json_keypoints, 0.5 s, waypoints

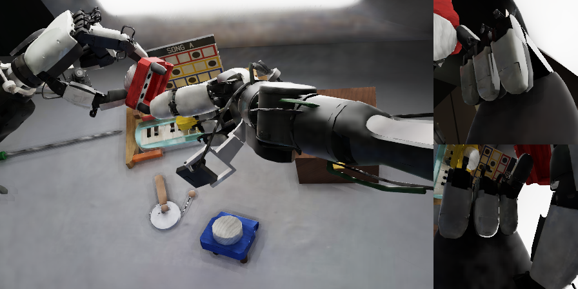R 441 71 207, 25 93 28, -74 0 67, 24, tips 39 99 69, 42 49 74, 22 76 5, 36 77 -8, 48 76 -26. L 484 128 222, -32 -91 -25, 61 -40 68, 42, tips 37 -100 66, 37 -31 69, 23 -70 6, 37 -68 -8, 51 -65 -21. Camera 6 -211 719, 56 29 -77, 20 -96 -22
{"right": {"points": [410.9, -40.7, 174.4, 457.7, 70.5, 192.6, 425.0, 70.7, 222.3], "thumb": [39.1, 99.3, 68.5], "index": [42.4, 49.1, 74.4], "middle": [22.4, 76.3, 5.4], "ring": [35.6, 77.0, -7.9], "little": [47.8, 75.8, -25.9]}, "left": {"points": [522.5, 238.2, 251.7, 503.0, 116.1, 242.9, 464.9, 140.9, 200.8], "thumb": [36.6, -100.1, 66.3], "index": [36.7, -31.5, 69.0], "middle": [23.1, -69.9, 5.6], "ring": [37.4, -68.1, -8.4], "little": [50.8, -65.4, -21.1]}}

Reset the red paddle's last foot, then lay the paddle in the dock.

{"right": {"points": [436.3, -57.8, 201.9, 489.1, 51.4, 220.7, 450.9, 51.8, 255.3], "thumb": [39.2, 98.7, 68.4], "index": [42.4, 49.0, 74.4]}, "left": {"points": [525.5, 240.3, 252.6, 493.2, 126.6, 229.6, 480.9, 134.6, 216.1], "thumb": [36.6, -100.3, 66.3], "index": [36.7, -31.4, 69.0]}}
